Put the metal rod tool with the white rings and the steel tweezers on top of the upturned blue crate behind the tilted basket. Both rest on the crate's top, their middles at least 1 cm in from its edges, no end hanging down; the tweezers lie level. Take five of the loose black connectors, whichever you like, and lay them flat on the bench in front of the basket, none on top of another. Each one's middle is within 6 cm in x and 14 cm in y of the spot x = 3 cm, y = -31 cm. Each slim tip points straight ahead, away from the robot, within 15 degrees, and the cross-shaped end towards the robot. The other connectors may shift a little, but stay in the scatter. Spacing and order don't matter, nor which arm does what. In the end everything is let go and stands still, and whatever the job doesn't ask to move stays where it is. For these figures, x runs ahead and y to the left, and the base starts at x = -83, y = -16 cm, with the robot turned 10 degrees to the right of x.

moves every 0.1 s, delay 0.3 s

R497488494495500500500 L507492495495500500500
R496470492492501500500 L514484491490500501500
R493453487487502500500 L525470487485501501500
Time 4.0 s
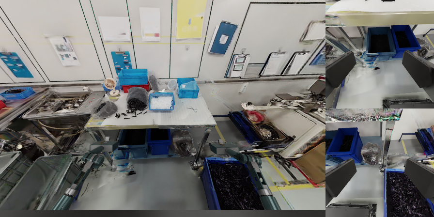C539 R599693371500570571600500500080e601646237 L399686379502565576600498499080e391646242 E500539

R490442481482502500500 L533463482479502501500
R489433481482502500500 L537457482478502500500
R489432481482502500500 L539454482477502500500
R489434483483502500500 L540453482477502500500e520478569
R489438483483502500500e502475566 L540453483477502500500e519472567
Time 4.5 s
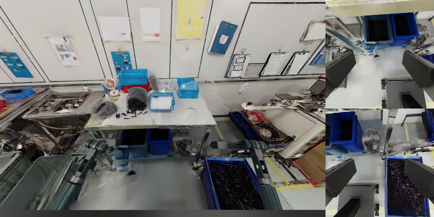C539 R593674360500588547600501497080e598644250 L411674370500586551600501498080e396644256 E500539

R492452489488502500500e505478550 L534458483478502501500
R497465496494501499500 L534460485480502500500
R499482498 L526470488485502500500
R501492503 L518479493491501500500e499482525
R502496503 L508490496496500499500e489491514
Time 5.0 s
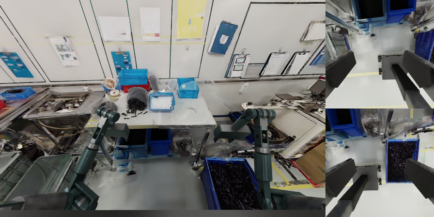C539 R588648350501598519600501494080e598637275 L431651358499600508600501495080e408632286 E500539

R502496503 L499497500
R502496502
R502496502
R501498502
R501498502
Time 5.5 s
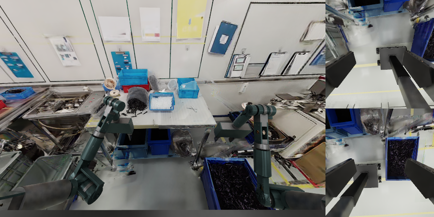C539 R588647350501598519600500494080e598635279 L435647357500600502600500495080e411626294 E500539

R501497501
R501497501
R501498502
R501498502
R501498501
R501497501
R501497501
R501498502
R501498502
R501497501
R501498501
R501498502
R501498502
R501497501
R501497501
R501498502
R502498502
R502498501
R501498501
R501497502 B505499501
R501497502 B510498502
R501498501 B515498503
R501498501 B518497503
R501497502 B519497503
R501497502 B519496504
R501498501 B519496504
R501498501 B519496504
R501498502 B519496504
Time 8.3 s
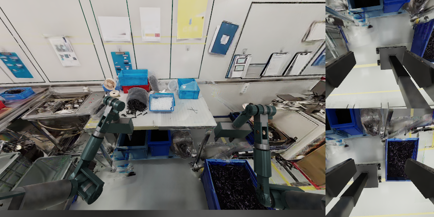C539 R590644352501598519600500493080e599632280 L436644359500600502600500495080e412623295 E500539

R501498502 B519496504
R501497501 B519497504
R501497501 B519497504
R501498501 B519497504
R501498502 B519496504
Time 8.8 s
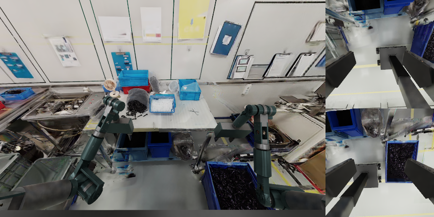C539 R589647352501598519600500495080e600635280 L436647356500600502600500496080e413626292 E500539

R501497502 B519496504
R501497501 B519496504
R501498501 B519496504
R501498502 B519496504
R501498502 B519496504
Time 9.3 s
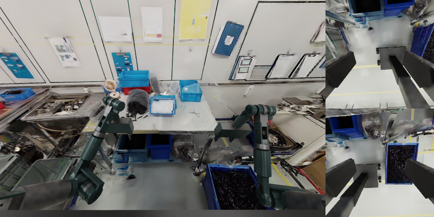C539 R592649352500598519600500496080e603637280 L439649355500600502600500497080e416628291 E500539

R501497501 B519497504
R501497501 B519497504
R501498502 B519497504
R501498502 B519496504
R501498501 B519496504
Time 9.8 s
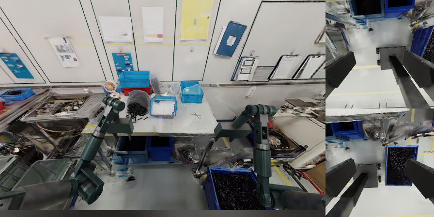C540 R592649352501598519600500494080e602637279 L438648357500600502600500495080e414628293 E500539

R501497501 B519496504
R501497502 B519496503
R501498502 B519496504
R501498501 B519496504
R501498501 B519497504
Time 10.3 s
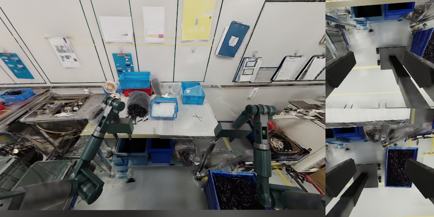C539 R595643353501598519600500494080e605631280 L441643358500600502600500495080e418623294 E500539

R502497502 B519497504
R502497502 B519497504
R501498502 B519496504
R501498501 B519496504
R501498501 B519496504
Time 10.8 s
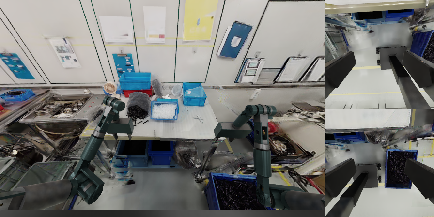C540 R585652351501598519600500495080e596640278 L432652354500600502600500496080e409631290 E500539

R501498501 B519496504
R501497501 B519496504
R501497502 B519496504
R501498502 B519496504
R501498501 B519497504
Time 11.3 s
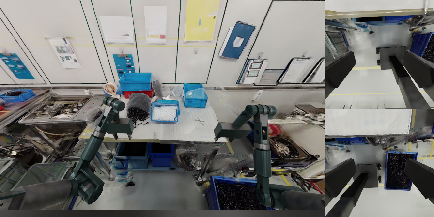C539 R590647353501598519600500495080e600635281 L436647357500600502600500496080e413626293 E500539

R501497501 B519497503
R501497502 B519497503
R501498502 B519496504
R501498501 B519496504
R501498501 B519496504
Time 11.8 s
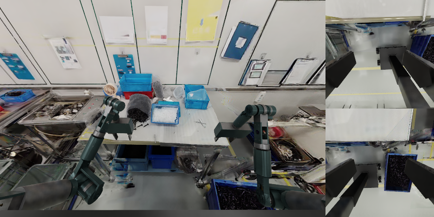C539 R587646354501598519600500495080e598634282 L434646357500600502600500496080e411625293 E500539

R501498502 B519496504
R501497502 B519496504
R501497501 B519496504
R501498501 B519496504
R501498502 B519496504
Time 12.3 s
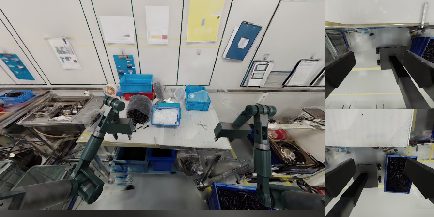C540 R589648357501598519600500494080e598636284 L435647362500600502600500495080e411627299 E500539

R501497502 B519496504
R501497501 B519497504
R501498501 B519497504
R502498502 B519497504
R501498502 B519496504
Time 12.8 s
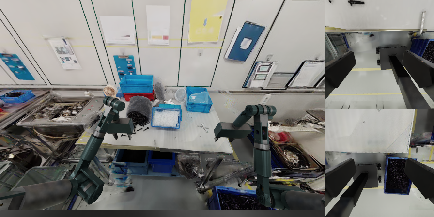C540 R591649354501598519600500495080e601637281 L437649357500600502600500496080e414628293 E500539

R501497501 B519496504
R501497501 B519496504
R501498502 B519496504
R501498502 B519496504
R501498501 B519496504
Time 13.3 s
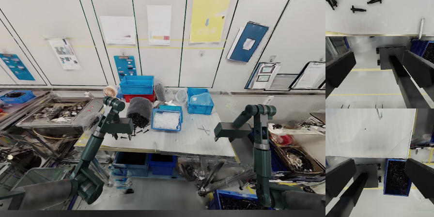C539 R589646351501598519600500495080e599634279 L436646356500600502600500496080e412625292 E500539

R501498501 B519496504
R501497502 B519496504
R501497502 B519497504
R501498501 B519497504
R501498501 B519497503
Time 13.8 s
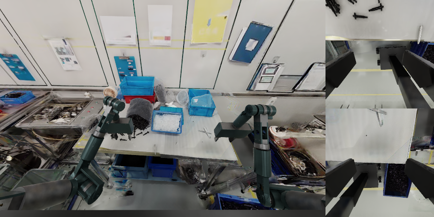C539 R591647352501598519600500495080e602636280 L438647357500600502600500496080e414627293 E500539

R501497502 B519496503
R501497502 B519496504
R501498501 B519496504
R501498501 B519496504
R501498501 B519496504
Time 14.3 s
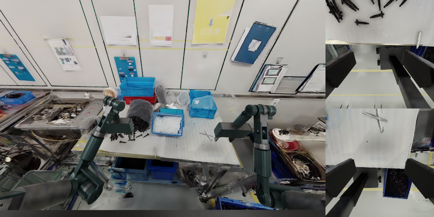C539 R591647354501598519600500494080e602635281 L438647359500600502600500495080e414626295 E500539

R501497502 B519496504
R501497502 B519496504
R502498501 B519496504
R502498501 B519496504
R501498502 B519497504
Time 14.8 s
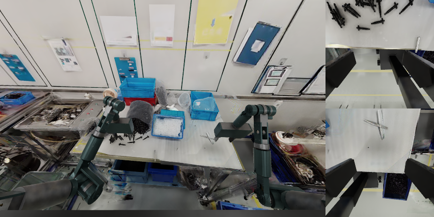C539 R593649349501598519600500495080e604637276 L439648352500600502600500496080e416628288 E500539

R501498502 B519497504
R501497501 B519497504
R501497501 B519496504
R501498501 B519496504
R501498502 B519496504
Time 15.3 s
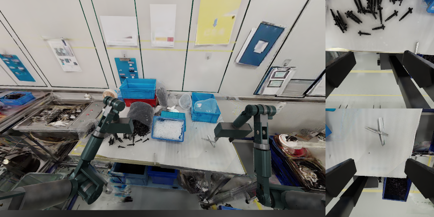C539 R591648354501598519600500495080e602636282 L437647358500600502600500496080e414627294 E500539

R501498502 B519496504
R501497501 B519496504
R501497501 B519496504
R501498502 B519496504
R501498502 B519497504
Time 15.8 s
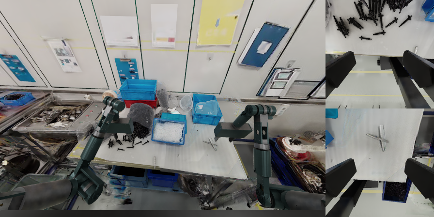C540 R590649350501598519600500495080e600637277 L436649354500600502600500496080e412628290 E500539

R501498501 B519497504
R501498501 B519497504
R501498501 B519496503
R501497502 B519496503
R501497502 B519496504
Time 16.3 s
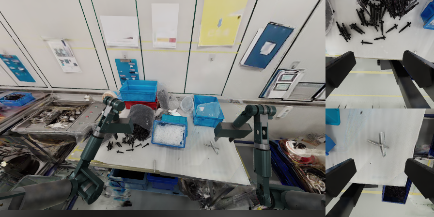C540 R591653356500598519600500496080e602641284 L437653359500600502600500497080e414632295 E500539

R501498501 B519497504
B519497504
B519497504
B519497504
B519497504
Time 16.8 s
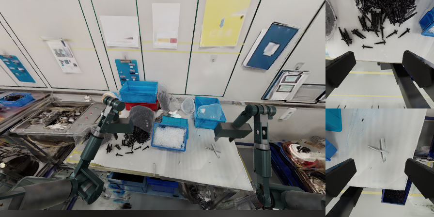C540 R590649357501598519600500495080e601637285 L437649362500600502600500496080e413628298 E500539

B519497504
B519497504
B519497504
B519497504
B514497503
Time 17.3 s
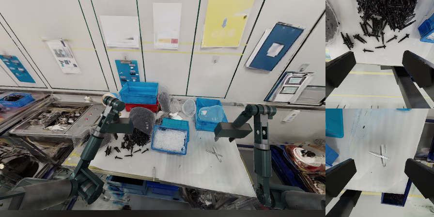C539 R590646353501598519600500495080e601634280 L437646358500600502600500496080e413625294 E500539

B509498502
hold
hold
hold
hold
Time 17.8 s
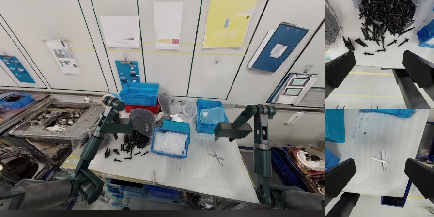C539 R590647350501598519600500493080e600635277 L436646357500600502600500494080e412626294 E500539

R499507499499493500495
R499514498498486500495
R499523497498477500489
R499531496498470500490
R500535495499466500486
R499537495500464501489e535502482
R499538494500464501485e535499483
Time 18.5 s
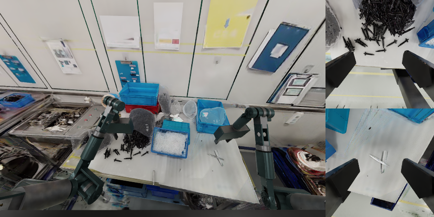C539 R589654350494598518597501526066e606636273 L436646357500600502600500494080e412626294 E500539

R501538494501464501488
R500534494502467502488
R500531495502470501492
R500523496502479501494
R500515497501486501500
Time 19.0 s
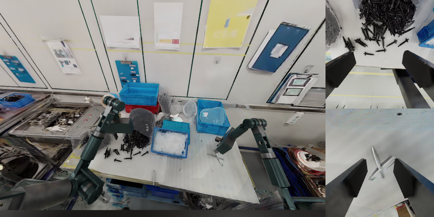C539 R588673348481597512559502581037e619636265 L436646357500600502600500494080e412626294 E500539

R501508498500493500500
R501503500
R500500500
hold
hold
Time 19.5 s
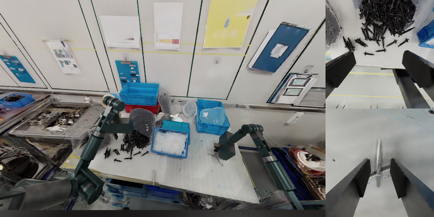C539 R587681346477597509538501592031e624636261 L436646357500600502600500494080e412626294 E500539

R500506499501500501500
R499512497501499501500
R500514496
R500514498
R499510499
R499506499
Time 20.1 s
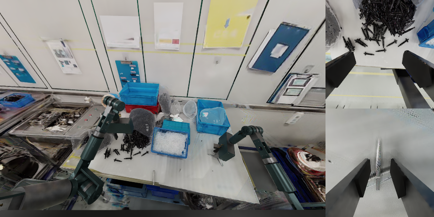C539 R587684346476597510538500593031e624636260 L436646357500600502600500494080e412626294 E500539

R500502499
hold
hold
hold
R500502500
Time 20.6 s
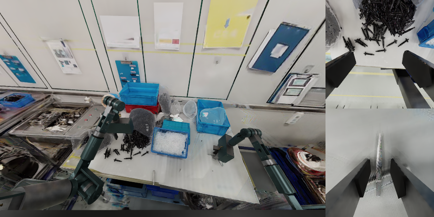C539 R587687345476597510538500593031e624637259 L436646357500600502600500494080e412626294 E500539

R500504500
R500504500
R500503500
R500503500
R500500500
R500500500
R500500500
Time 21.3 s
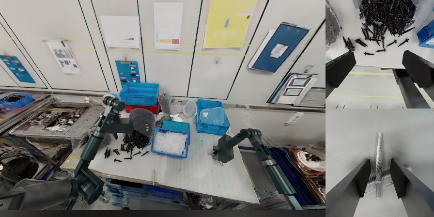C539 R588687346476597510538500593031e624637259 L436646357500600502600500494080e412626294 E500539

R500499499
R500499499
hold
R500499500500500500469
R500499500500500500469
R500500500500500500490
R500500500500500500492
R500493500500500500492
R500487500500500500492
R500478501
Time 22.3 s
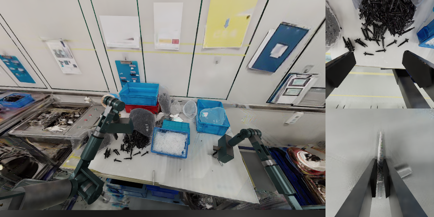C539 R587687346476597510538499593009e624637259 L436646357500600502600500494080e412626294 E500539

R500472501
R500482502
R500495502
hold
hold
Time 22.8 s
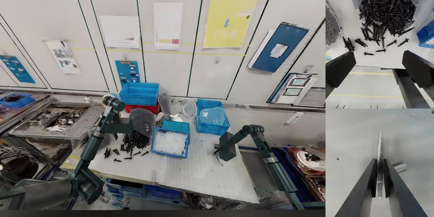C539 R587678345476597509537500593009e625636261 L436646357500600502600500494080e412626294 E500539

hold
R496489504500504500492
R491477508499507499492
R481464519499514499492
R473457527499520499492
R462463536499526498492
R456471542499531498492
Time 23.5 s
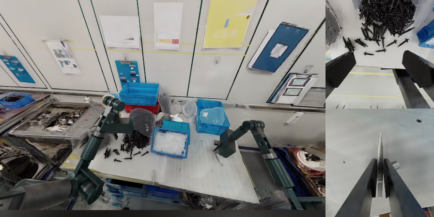C539 R585670348480597510550502587009e619634269 L436646357500600502600500494080e412626294 E500539

R450483544500534499492
R449492545501535500492
R448496544501534501492
R449498544502535500492
R449501543503535501492
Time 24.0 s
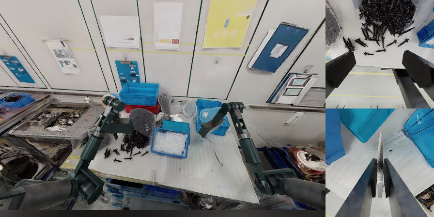C539 R563658371492598518590499543009e594626288 L436646357500600502600500494080e412626294 E500539

R449505542504534502492
R465518527502522501492
R482529512501510500492e496489508
R500500500500500500492 B500500500
R500500500500500500492
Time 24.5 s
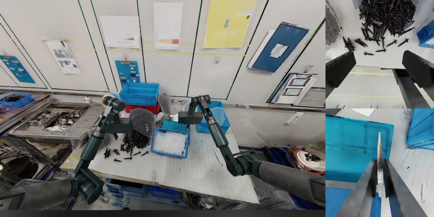C539 R545660388504597522600497496009e571614298 L436647357500600502600500494080e411626294 E500539

R498510516504510501492
R492509500
hold
hold
hold
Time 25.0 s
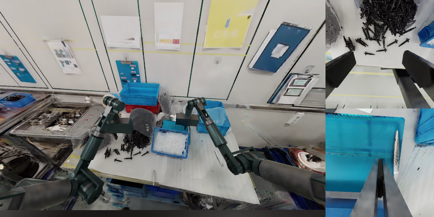C539 R541665392505597524599499484000e571613299 L436647357500600502600500494080e411626294 E500539

hold
R505500501500499500530
R511499503500498500530
R517500503500498500517
R519502503500498501500
R514507503e518504501
R509510502e515503501
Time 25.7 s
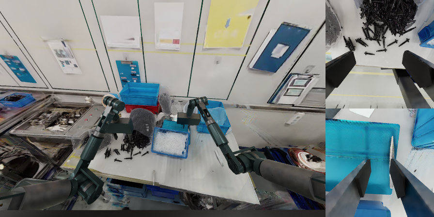C539 R545664394504597525599499486030e574613299 L436647357500600502600500494080e411626294 E500539

R505510501
R501509500
R500506499
R500502499
hold
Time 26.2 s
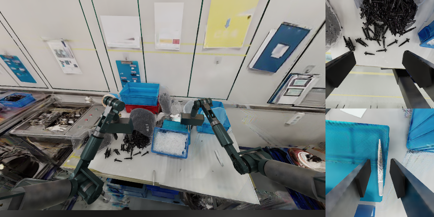C539 R550668395503597525599500487030e579615299 L436647357500600502600500494080e411626294 E500539

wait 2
R500502500
R500503500
R500503500
R500503500
R500504500
R500503500
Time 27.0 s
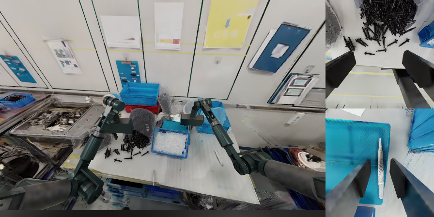C539 R549669394503597525599500487030e579615299 L436647357500600502600500494080e411626294 E500539

R500503500e507500501
R500504500e507500501
R501503500
R500500500
R500500500
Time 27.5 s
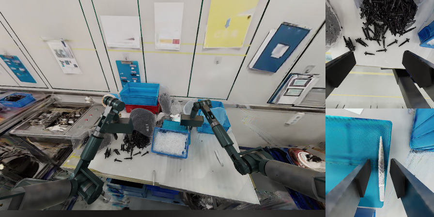C539 R549670394503597525599501487030e580615299 L436647357500600502600500494080e411626294 E500539

R500500499
R500499499
hold
R500499500500500500469
R500499500500500500469
R500499500500500500490
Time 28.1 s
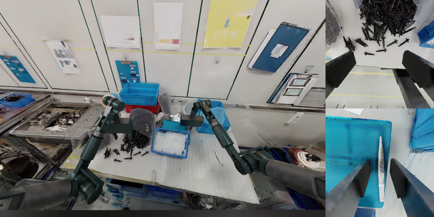C539 R549670394503597525599501487030e580615299 L436647357500600502600500494080e411626294 E500539

R500500500500500500492
R500497500500500500492
R500494500500500500492
R500491500
R500490500
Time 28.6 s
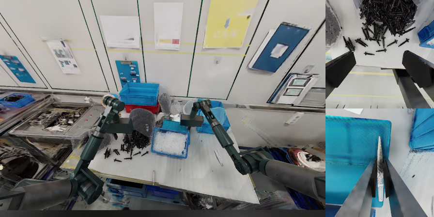C539 R549670394503597525599500487009e580615299 L436647357500600502600500494080e411626294 E500539

R500494501
Re505499502
Re505499502
hold
hold
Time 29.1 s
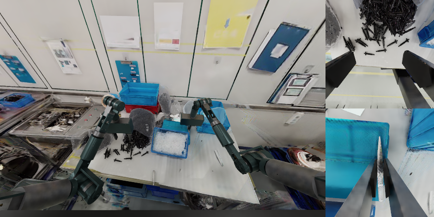C539 R549667394503597524599500487009e580614300 L436647357500600502600500494080e411626294 E500539

hold
R494499501
R488499502
R481500503
R478502504
R481504504
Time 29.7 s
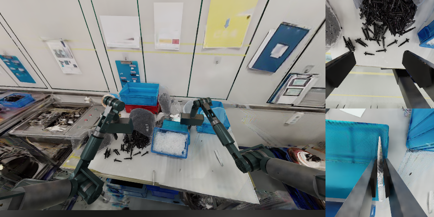C539 R546667394503597524599500487009e579613301 L436647357500600502600500494080e411626294 E500539

R486507502
R493507501
R498507500e506499502
R500504500e507499502
R502501501
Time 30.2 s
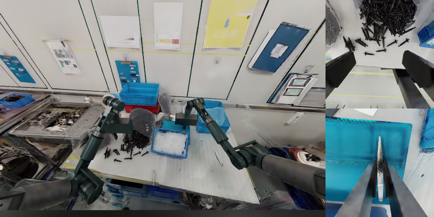C539 R539670396503597524599500487009e575610302 L436647357500600502600500494080e411626294 E500539

hold
hold
R500500499500500500516
R500500499500500500516
R500487500500500500511
R500474500
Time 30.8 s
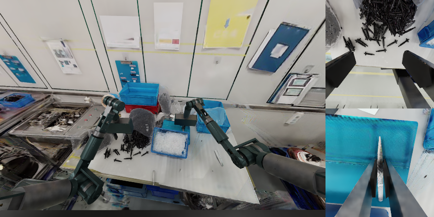C539 R539670396503597524599500487014e576609303 L436647357500600502600500494080e411626294 E500539

R497457497
R494445493
R483450479502499500506e502498502
R474460464502498500506e501506495
R469479454502498500500
